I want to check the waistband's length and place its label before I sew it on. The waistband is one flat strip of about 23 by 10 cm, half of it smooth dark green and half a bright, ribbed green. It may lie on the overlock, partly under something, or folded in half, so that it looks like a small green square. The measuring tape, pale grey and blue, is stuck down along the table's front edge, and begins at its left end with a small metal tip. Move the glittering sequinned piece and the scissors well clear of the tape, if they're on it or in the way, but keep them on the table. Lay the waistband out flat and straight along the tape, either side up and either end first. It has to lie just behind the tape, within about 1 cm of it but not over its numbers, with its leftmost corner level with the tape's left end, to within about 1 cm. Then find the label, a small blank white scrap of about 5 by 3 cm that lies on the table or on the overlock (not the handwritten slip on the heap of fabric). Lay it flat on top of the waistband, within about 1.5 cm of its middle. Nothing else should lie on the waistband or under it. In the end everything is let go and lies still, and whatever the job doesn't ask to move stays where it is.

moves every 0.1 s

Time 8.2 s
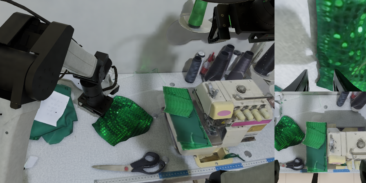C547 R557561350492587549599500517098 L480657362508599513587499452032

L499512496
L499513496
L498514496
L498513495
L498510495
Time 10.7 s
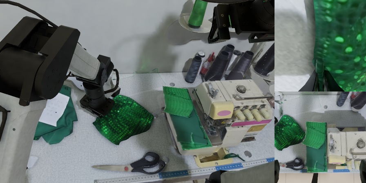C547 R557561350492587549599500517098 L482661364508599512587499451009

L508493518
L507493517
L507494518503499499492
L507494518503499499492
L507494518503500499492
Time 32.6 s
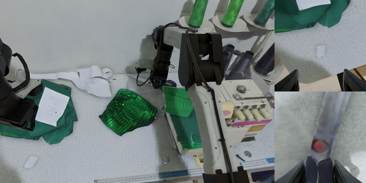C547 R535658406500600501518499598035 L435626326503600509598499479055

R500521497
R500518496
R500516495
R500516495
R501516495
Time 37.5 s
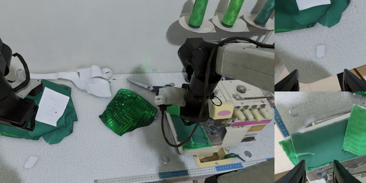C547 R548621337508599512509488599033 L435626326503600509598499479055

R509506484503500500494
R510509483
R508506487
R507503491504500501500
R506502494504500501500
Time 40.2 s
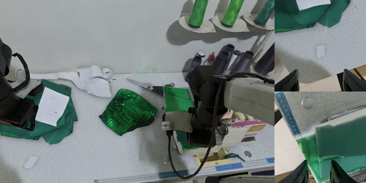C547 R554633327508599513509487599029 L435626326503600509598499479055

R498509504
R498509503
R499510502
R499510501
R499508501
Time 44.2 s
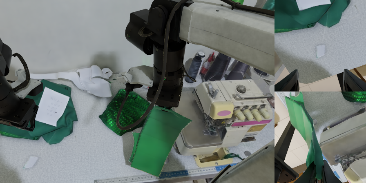C547 R527601329517599503530492595008 L435626326503600509598499479055

R503490500497529506493
R501490501497528507493
R500491501497528507493
R499491500497528507493
R499491501498528507493
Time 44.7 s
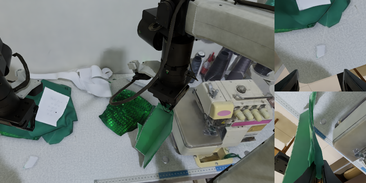C547 R529602329510599492562500579008 L435626326503600509598499479055

R499490502498528507493
R499490502498528507493
R499491502497528507493
R498491502497528507493
R498492502497528506493
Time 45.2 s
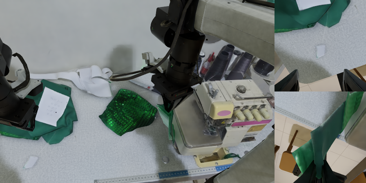C547 R529602329499599486585509552008 L435626326503600509598499479055

R498492502497527506493
R499493502497527507493
R499494502497528507493
R500495502497528507493
R499494502498528507493
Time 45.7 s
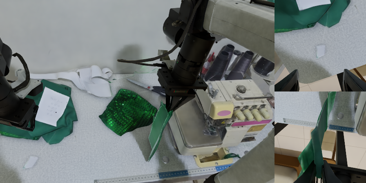C547 R530602330487597481597517520008 L435626326503600509598499479055

R499493503499528507493
R498491503499528507493
R498490503501520506493
R497490503503512504493
R497490503504505503493
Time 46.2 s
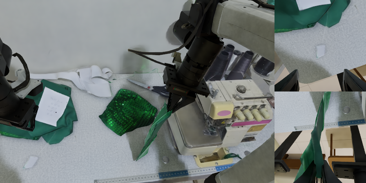C547 R530603330477595481597522493008 L435626326503600509598499479055

R498490503504502502493
R499490503504501502493
R499490503504501501493
R500491503504501501493
R500492503503500501493
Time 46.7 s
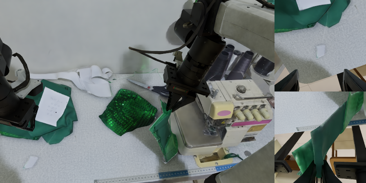C547 R530602330476596483597523492008 L435626326503600509598499479055

R500494503
R500497502
hold
hold
hold
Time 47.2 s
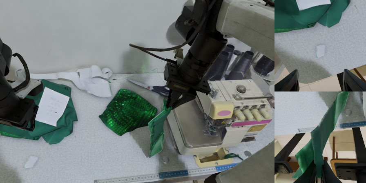C547 R529600331475596485597524492008 L435626326503600509598499479055

hold
hold
hold
hold
hold
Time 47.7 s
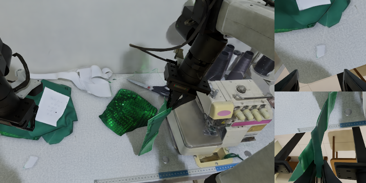C547 R530600330475596484597524492008 L435626326503600509598499479055

hold
hold
hold
hold
hold
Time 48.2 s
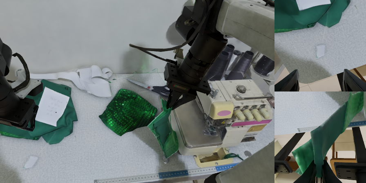C547 R530600330475596484597524492008 L435626326503600509598499479055

hold
hold
hold
hold
hold
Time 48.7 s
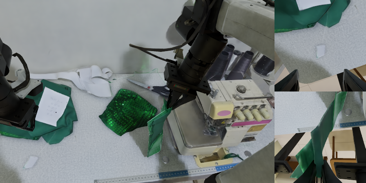C547 R530600330475596484597524492008 L435626326503600509598499479055

hold
hold
hold
hold
hold
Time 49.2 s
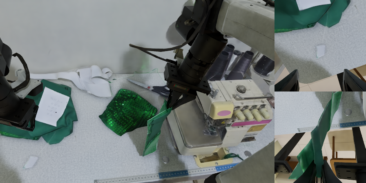C547 R530600330475596484597524492008 L435626326503600509598499479055

hold
hold
hold
hold
hold
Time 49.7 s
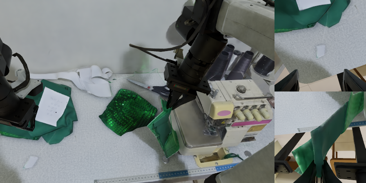C547 R530600330475596484597524492008 L435626326503600509598499479055

hold
hold
hold
hold
hold
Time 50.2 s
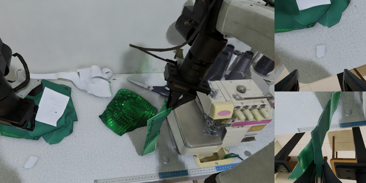C547 R530600330475596484597524492008 L435626326503600509598499479055

hold
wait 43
R507501500500499500493
R513502501499497500493
R519502501499496500493
R521503498498494499493
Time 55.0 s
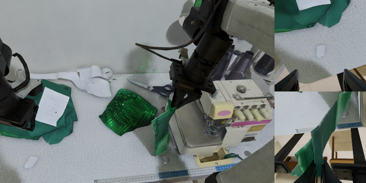C547 R533601332475595484597524492008 L435626326503600509598499479055

R521503497497492499493
R521503496497491499493
R522504497497491499493
R523502497498491498493
R515507497498491498493
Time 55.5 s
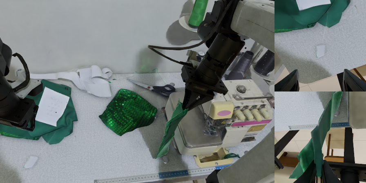C547 R541603332475595480597525497008 L435626326503600509598499479055

R506511496499492498493
R487515495498493498493
R473518494498495498493
R470515496499497498493
R467515497499501499493
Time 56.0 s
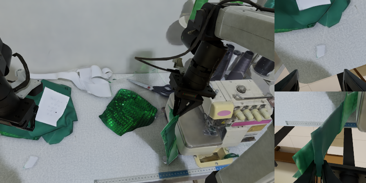C547 R534607330479595476597524506008 L435626326503600509598499478055

R464515499498504499493
R467514499498504500493
R464517498497504500493
R463518498498505500493
R467518499498505499493
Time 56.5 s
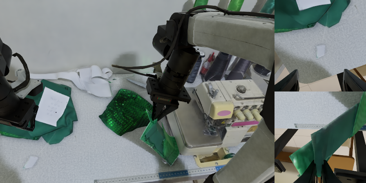C547 R520613329479594473597523505008 L435626326503600509598499478055

R465522498498505500493
R466525499499506500493
R465528498499506500493
R465531498500506500493
R466533500501507501493
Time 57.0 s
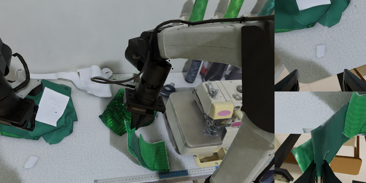C547 R508623327479593471597522502008 L435626326503600509598499478055

R467534500502507501493
R468536500503507501493
R469537501504507501493
R471538501504507501493
R473540502506508501493
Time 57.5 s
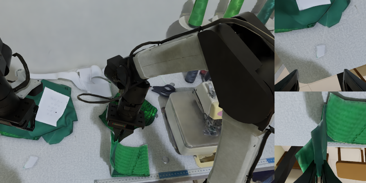C547 R497637325478594473598522496008 L435626326503600509598499478055

R474541503509508501493
R477539503510508501493
R482528506509507501493
R485524509510507501493
R487521509510506501493
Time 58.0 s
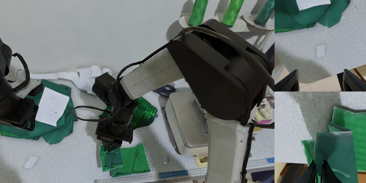C547 R490649323476595481597523492008 L435626326503600509598499478055

R490522506509505500493
R492521505508505499493
R494517505508505499493
R494514506507504500493
R495512505507503499493
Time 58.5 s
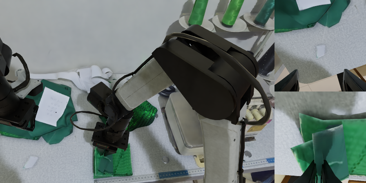C547 R488655323475596487596524489008 L435626326503600509598499478055

R496512504506503499493
R497512503506503499493
R498512502505503499493
R499510503504502498493
R500507503504501498493
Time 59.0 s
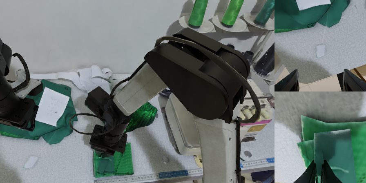C547 R487659323475596490596524488008 L435626326503600509598499478055

R500504503503501499493
R500503503503501499493
R500503502503501499493
R501503502503501499493
R501503501
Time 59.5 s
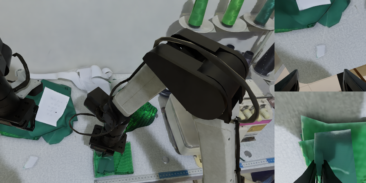C547 R486659324475596492596524488008 L435626326503600509598499478055

R501502500
hold
hold
hold
hold
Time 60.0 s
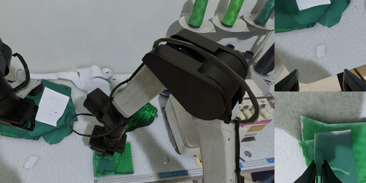C547 R486659324475597494596524487008 L435626326503600509598499478055

R500478499494495500493
R499455499488491500493
R499434500485487501493
R501419500484486503493
R513417494488488503493
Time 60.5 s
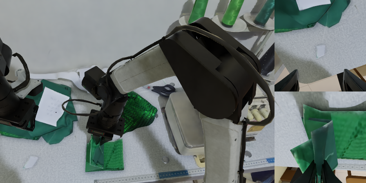C547 R484643328476596483597524494008 L435626326503600509598499478055

R526421486490490500493
R536425484493493499493
R537424487496494499493
R538428492498495501493
R540432493499495501493
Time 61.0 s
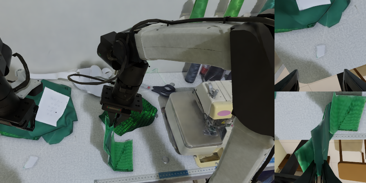C547 R496618327477595479597523498008 L435626326503600509598499478055

R545449494498496500493
R547462494498496500493
R541474493498496500493
R540478495499496501493
R542481495500495501493
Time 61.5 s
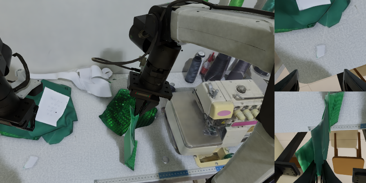C547 R511607329478595478597522498008 L435626326503600509598499478055

R540483495500496501493
R542484494500496501493
R542485494500495501493
R535487494500495502493
R532489493500495501493
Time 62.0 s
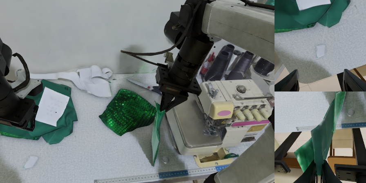C547 R527604331478595479598522497008 L435626326503600509598499478055

R529491492500494502493
R530491493500495502493
R531492495500496502493
R529492495500496502493
R528492495500495502493
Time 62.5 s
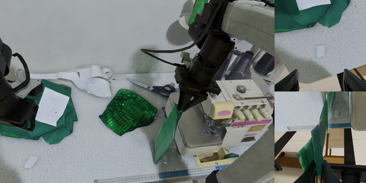C547 R539604333478595479598522498008 L435626326503600509598499478055

R519495493500495502493
R509498492500494501493
R501500492499494501493
R499502493499495502493
R484505493499496502493
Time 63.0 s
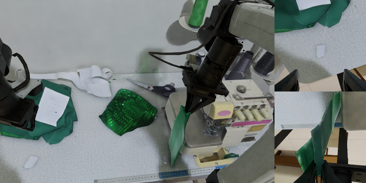C547 R543606332479595478598521501008 L435626326503600509598499478055

R470509493499497502493
R468507494
R467512496499502503493
R467517498498504503493
R471516498497505503493
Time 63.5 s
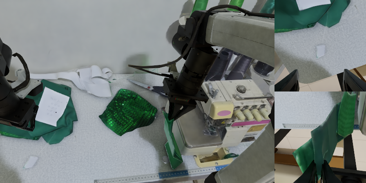C547 R532612330482595475598520506008 L435626326503600509598499478055

R469520499497504504493
R470523501498505504493
R473522500498504504493
R473526501499504504493
R474528503499505504493
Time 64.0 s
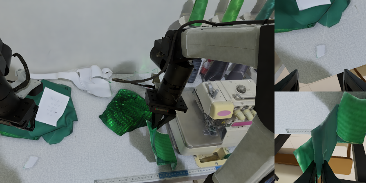C547 R523623329482594473598520504008 L435626326503600509598499478055

R478523502499504504493
R476525502500504504493
R474526502500505505493
R477521501500504505493
R471518500500505505493
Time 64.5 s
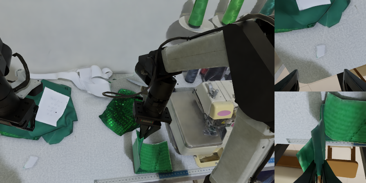C547 R516635328482594472598520501008 L435626326503600509598499478055

R464515499502505505493
R466511498501505504493
R463512496500506504493
R461511497500507504493
R465509498500507503493
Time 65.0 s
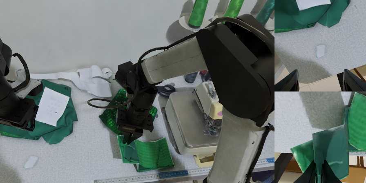C547 R504642326480595475598520499008 L435626326503600509598499478055

R463513497502507504493
R463516500503508504493
R468514501503507504493
R474517501504507503493
R479517502506508502493
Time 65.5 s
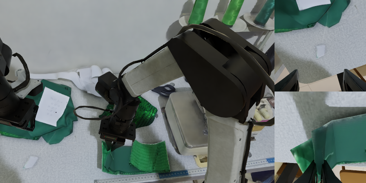C547 R492650324477595479597522494008 L435626326503600509598499478055

R482517502506507502493
R485513503505506502493
R488510505505505502493
R490509505506505502493
R491509503506504501493
